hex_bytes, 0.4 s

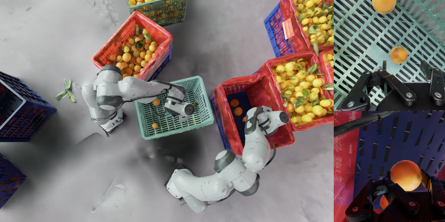R 618 1244 156, -11 99 7, -86 -7 -50, 61. L 60 1259 260, -20 95 24, 57 -8 82, 71. Camera 1350, 0 98 18, 100 0 0

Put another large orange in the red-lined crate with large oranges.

8177E48A0800800800C197D77EC889806813828300
